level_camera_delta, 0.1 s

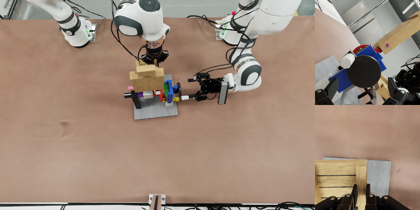R -24 749 501, 2 100 1, 98 -3 18, 18. L 135 762 365, -99 0 -11, -6 -83 56, 89. Camera 932, -2 94 34, 100 2 0

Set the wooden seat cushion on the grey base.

R495513494498497499482 L500500500
